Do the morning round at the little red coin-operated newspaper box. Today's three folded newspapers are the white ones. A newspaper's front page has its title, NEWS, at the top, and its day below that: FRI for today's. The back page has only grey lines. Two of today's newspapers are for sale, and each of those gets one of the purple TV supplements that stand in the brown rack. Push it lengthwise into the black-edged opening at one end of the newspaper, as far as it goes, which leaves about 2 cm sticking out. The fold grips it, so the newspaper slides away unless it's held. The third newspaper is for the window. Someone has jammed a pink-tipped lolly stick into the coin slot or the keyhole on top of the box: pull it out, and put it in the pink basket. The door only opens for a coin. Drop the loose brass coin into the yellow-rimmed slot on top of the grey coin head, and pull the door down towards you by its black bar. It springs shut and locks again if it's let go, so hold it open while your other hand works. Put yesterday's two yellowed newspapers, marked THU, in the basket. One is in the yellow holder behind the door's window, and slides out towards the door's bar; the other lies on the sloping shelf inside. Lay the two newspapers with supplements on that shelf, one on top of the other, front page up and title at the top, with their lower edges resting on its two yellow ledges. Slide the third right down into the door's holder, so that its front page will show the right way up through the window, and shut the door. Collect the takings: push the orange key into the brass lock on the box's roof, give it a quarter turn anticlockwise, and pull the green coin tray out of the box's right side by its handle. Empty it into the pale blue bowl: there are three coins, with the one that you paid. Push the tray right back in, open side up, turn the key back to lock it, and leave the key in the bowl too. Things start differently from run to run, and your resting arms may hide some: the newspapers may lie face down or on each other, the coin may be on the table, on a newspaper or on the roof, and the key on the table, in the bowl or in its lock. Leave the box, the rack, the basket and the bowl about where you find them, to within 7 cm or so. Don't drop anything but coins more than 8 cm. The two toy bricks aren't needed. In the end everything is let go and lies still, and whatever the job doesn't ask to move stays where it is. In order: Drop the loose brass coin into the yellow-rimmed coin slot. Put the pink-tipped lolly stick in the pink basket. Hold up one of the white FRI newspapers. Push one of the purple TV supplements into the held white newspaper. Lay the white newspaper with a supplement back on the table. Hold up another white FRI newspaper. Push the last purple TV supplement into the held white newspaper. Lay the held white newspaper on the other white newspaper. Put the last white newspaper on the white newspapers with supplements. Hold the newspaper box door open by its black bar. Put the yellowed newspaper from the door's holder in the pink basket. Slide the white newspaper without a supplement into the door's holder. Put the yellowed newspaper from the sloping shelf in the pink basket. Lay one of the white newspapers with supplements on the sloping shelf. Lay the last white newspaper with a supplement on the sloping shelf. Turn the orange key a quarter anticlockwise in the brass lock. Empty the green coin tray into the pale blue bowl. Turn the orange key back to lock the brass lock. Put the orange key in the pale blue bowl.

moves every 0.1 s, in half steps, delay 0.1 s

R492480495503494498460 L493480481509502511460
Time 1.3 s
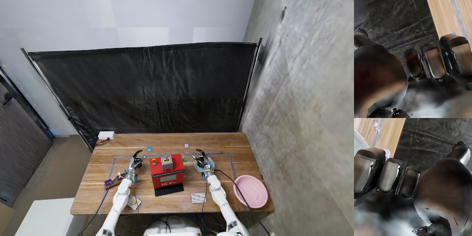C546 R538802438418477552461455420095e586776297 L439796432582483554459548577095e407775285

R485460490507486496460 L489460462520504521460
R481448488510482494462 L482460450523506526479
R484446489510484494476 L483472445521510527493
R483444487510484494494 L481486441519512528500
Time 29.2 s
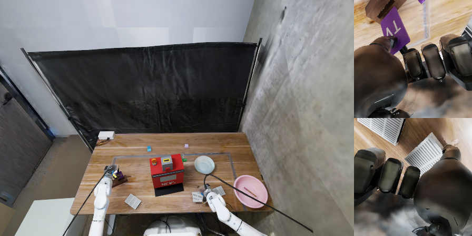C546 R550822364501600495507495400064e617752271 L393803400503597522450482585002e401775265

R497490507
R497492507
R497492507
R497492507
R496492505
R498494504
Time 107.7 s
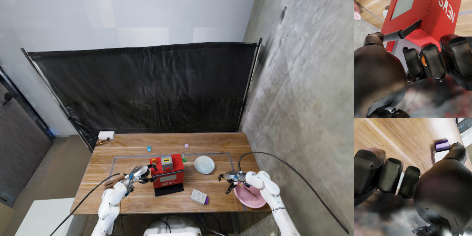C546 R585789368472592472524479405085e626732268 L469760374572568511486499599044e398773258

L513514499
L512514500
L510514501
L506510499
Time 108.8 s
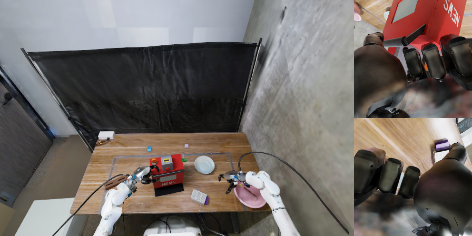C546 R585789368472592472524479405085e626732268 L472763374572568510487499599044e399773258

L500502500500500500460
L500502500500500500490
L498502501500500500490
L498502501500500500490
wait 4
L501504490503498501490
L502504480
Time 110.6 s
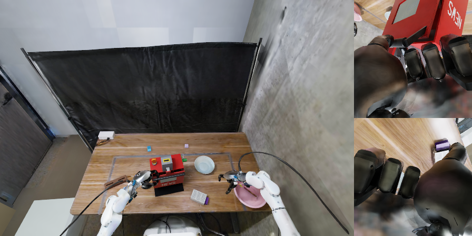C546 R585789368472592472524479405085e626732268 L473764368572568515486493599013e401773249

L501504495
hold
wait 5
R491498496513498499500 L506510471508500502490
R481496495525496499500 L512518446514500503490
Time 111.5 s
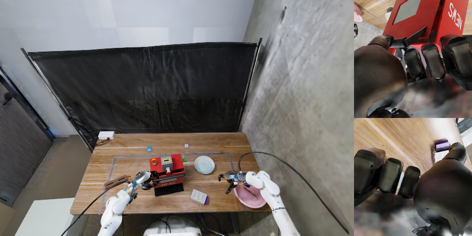C546 R585789368472592474524481405085e625733267 L474764366571568516486491599013e401772245

R470496492529496501500 L515528432514502503490
R468496493531496500500 L514532431514502503490
R459496494529494501500 L514538431513502502490
R450496495528494500500 L515542432513500502490
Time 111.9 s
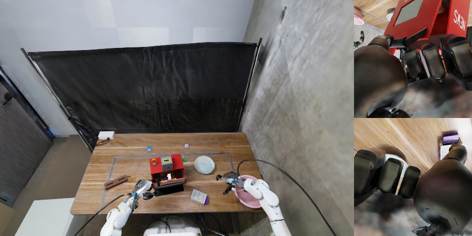C546 R579788367473596493526500404085e622742257 L476768355569568525487478597013e405767227

R445500498521496499500 L513546436513500502490
R441504498513498502500 L514550438513502502490
R441506503 L513556441513502502490
R441508503 L513560443513500502490
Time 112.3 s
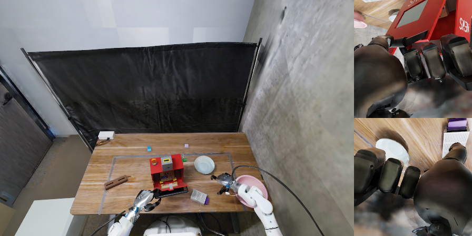C546 R570788368473596505528513405085e619747251 L478775344567566534488465593013e409758212

R442508504493500500500 L512564446511500503490
R441510503487500501500 L513568448510500501490
R439510504482502501500 L511572452511500503490
R441514503478502502500 L508574455511500503490
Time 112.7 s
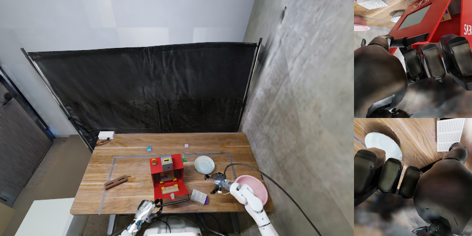C546 R558791369473596498526505403085e620746259 L481787333566562543489452587013e414753204

R442514500475502501500 L506576464511500503490
R446516500472502500500 L505576469511500503490
R450516498472502500500 L503574475514500503490
R455516499471504499500e497488581 L502570480516498504490
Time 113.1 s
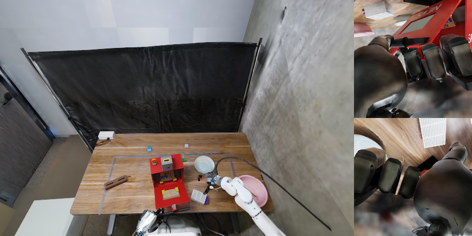C546 R548793368471594482524489403085e622742271 L483799326565560548490444583013e416753203

R475510501483502499500e492510549 L502566487514498503490
R486500504 L500558493510498501490
R498498504 L499544498510500501490
L498524501507500500490
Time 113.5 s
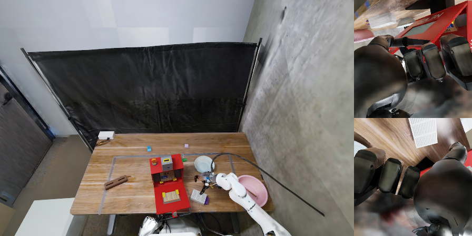C546 R543795368471592473522479405085e622742279 L483810323563556553492437577013e419758206

Re493518497 L498520504505498501490
Re493520497 L498520504505498501490
L498522504505498501490
L497518507
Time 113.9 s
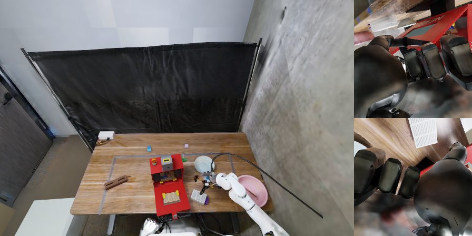C546 R543795368471592473522479405086e621744279 L484815322563555555492434575013e419760208

L497516507504500500490
L497512507505500501490
L497514507505500501490
L497512507
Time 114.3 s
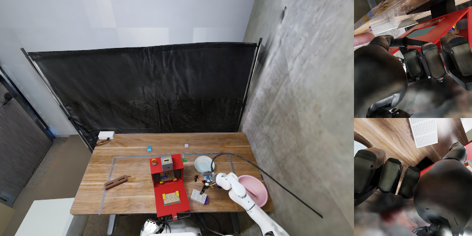C546 R543795369471592473522479405086e621744279 L484819322563553557493432573013e420762210

L497506507
L497500507
L497498507
L497498507
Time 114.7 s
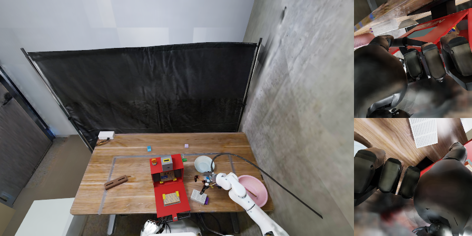C546 R543795369471592473522479405086e621744280 L484820322563553557493432573013e420763211

L497498507
L497498507
L497498507
L497498507
L497496507
L497496507
L497496507
L497496507
L497496507
R472502496 L497496507
R444504492 L497496507
R426504486502498499500 L497496507
R426504486 L497496507
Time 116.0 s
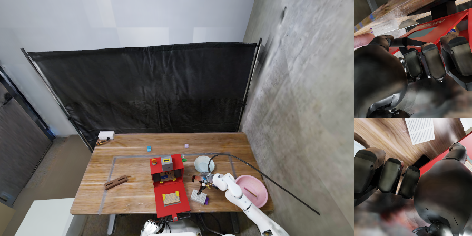C546 R537795368471592474521479405086e620745283 L484820322563553557493432573013e420763211

R424504485499496498500 L497496507
R424502485 L497496507
R422500486500496500500 L497496507
R421502484 L497496507
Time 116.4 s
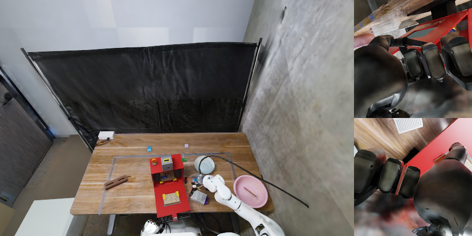C546 R524796366473593474522479405086e616749292 L484820322563553557493432573013e420763211

R449500489 L499496505
R455500487500496500500 L499496505
R456502493 L497496507
R451502488 L497496507
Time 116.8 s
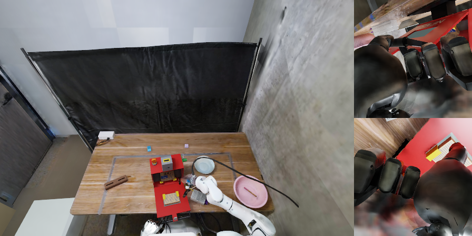C546 R512797364474593474523480405086e610754299 L484820322563553557493432573013e420763211

R470502492e488498523 L499496505
R478500494e494492522 L499496505
R479500496 L497496507
R476500496 L497496507
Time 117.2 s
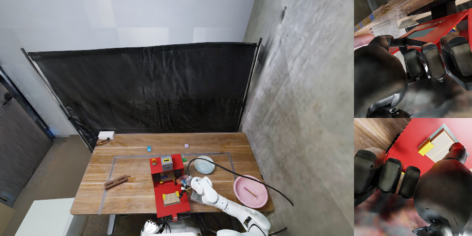C546 R507797363474593474523480405086e607756303 L484820322563553557493432573013e420763211

R480502493 L499496505
R484502496500498500500 L499496505
R485502498e494490522 L497496507
R485500498e496488524 L497496507
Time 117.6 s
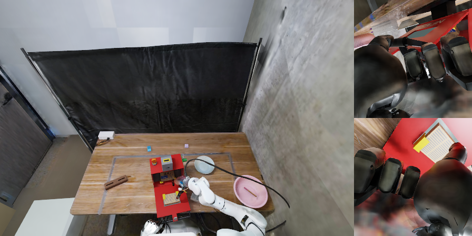C546 R504798363474593473524480405086e604757306 L484820322563553557493432573013e420763211

R487500498 L499496505
R492500498 L497496507
R496500498 L497496507
L499496505
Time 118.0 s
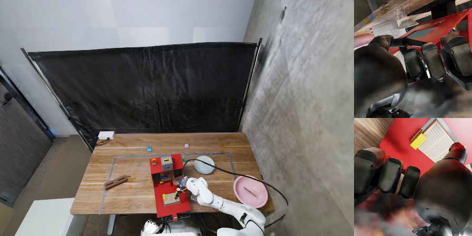C546 R501798362474593473524480405086e604756308 L484820322563553557493432573013e420763211

L497496507
L497496507
L499496505
L499496505
L497496507
L497496507
L497496507
L499496505
L497496507
L497496507
R488522491 L499496505
R477544481 L497496507
R479540477 L497496507
R488538479 L499496505
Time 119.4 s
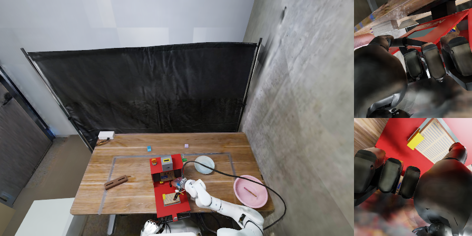C546 R499802361474593474524481405086e602758307 L484820322563553556493431573013e420763211

R491536489502500499500 L497496507
R491540485 L497496507
R491532485 L497496507
R497526490e502500496 L497496507
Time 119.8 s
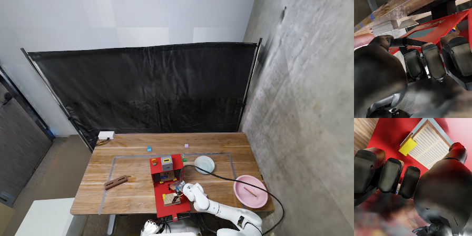C546 R497808359474593475524481405086e601761306 L484820322563553556493431573013e420763211

R500522496e506498494 L497496507
R504520495 L499496505
R502518496 L497496507
R502520496 L497496507
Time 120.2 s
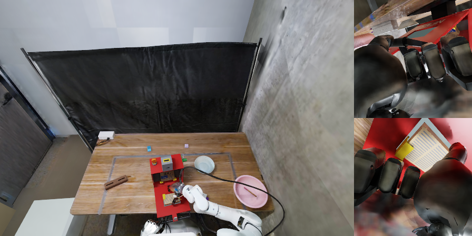C546 R496811358474593475524481405086e601761305 L484820322563553556493431573013e420763211

R502520496 L499496505
R502516496 L497496507
R502510496 L497496507
R503504498 L497496507
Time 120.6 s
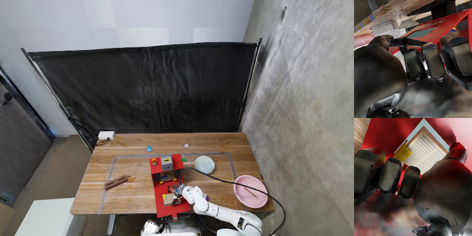C546 R496814357474593474524481405086e601762304 L484820322563553556493431573013e420763211

R502504499 L497496507
L497496507
L497496507
L499496505
L497496507
L497496507
L499496505
L497496507
L497496507
L497496507
L497496507
R500500500500498500460 L497496507
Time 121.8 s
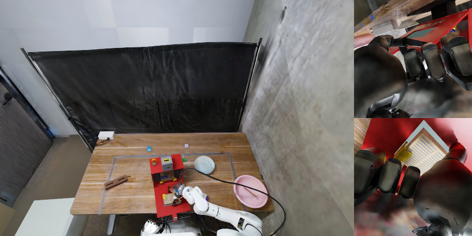C546 R496815357475593474524481405086e601762304 L484820322563554556493431573013e420763211

R500500500500498500460 L497496507
R503500501498500501460 L497496507
R503500501500500500460 L497496507
R503500501500500500460 L497496507
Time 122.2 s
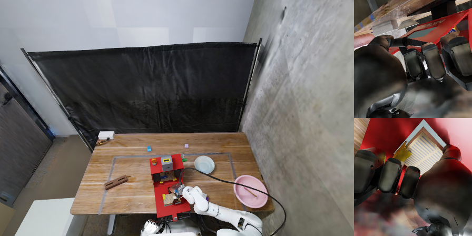C546 R496814357474593474525481405065e601762303 L484820322563554556493431573013e420763211

L497496507
L497494507
L497494507
L497496507
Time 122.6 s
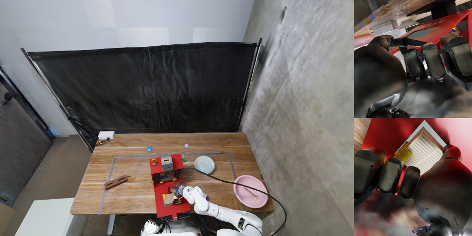C546 R496814357474593474525481405065e602762303 L484820322563554556493432573013e420763211

R505494474 L497496507
R512490446 L497496507
R514478438 L497494507
R513466443 L497496507
R508446474 L497496507
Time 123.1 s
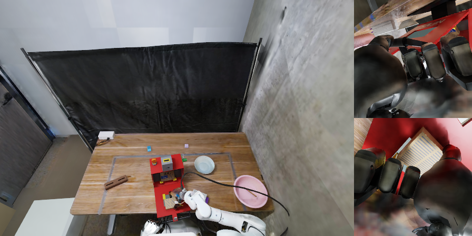C546 R499811348475593474525480405065e605760300 L484820322563553556493431573013e420763211

R503434498501502502490 L497496507
R525440522503512501490 L497496507
R544452530505518501490 L497496507
R557466529504520500490 L497496507
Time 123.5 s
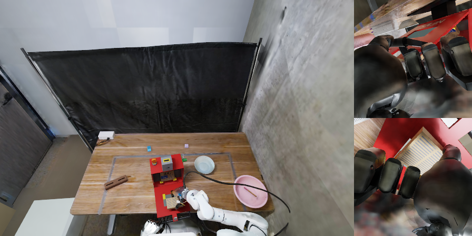C546 R503802347473593475520480404065e607757301 L484820322563553556493431573013e420763211

R562474526502522499490 L497496507
R564478525502524499490 L497496507
R565478524503524501490 L497496507
R567480518503524501490 L497496507
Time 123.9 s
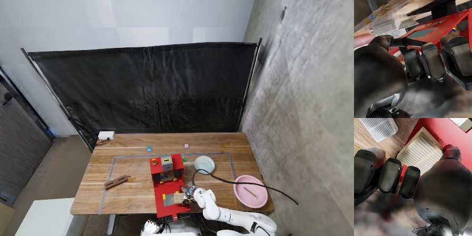C546 R516797352471593479505480402065e614750297 L484820322563553556493431573013e420763211

R570480519504524500490 L497496507
R569484514504524500490 L497496507
R571486513503524498490 L497496507
R572488511503524498490e512500439 L497496507
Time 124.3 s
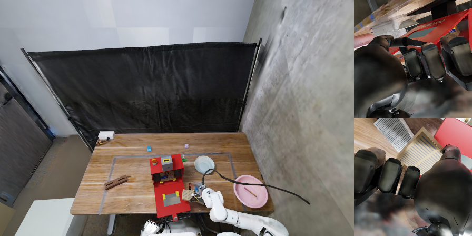C546 R529795354468594486488481403065e620743289 L484820322563553556493431573013e420763211

R572490511504526500490e507514430 L497496507
R574498502501526502490 L497496507
R574500500502524499490 L497496507
R574502500502524499490 L497496507
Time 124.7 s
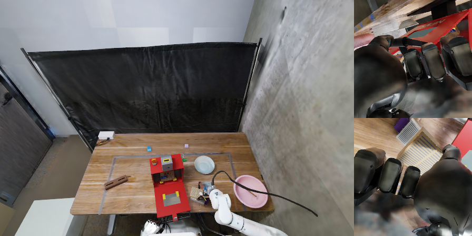C546 R543793356467594493472483405065e621743277 L484820322563553556493431573013e420763211

R574504500502524499490e491522424 L497496507
R576506499502522499490e487528419 L497496507
R573510494503522501490 L497496507
R574510495502520499490 L497496507
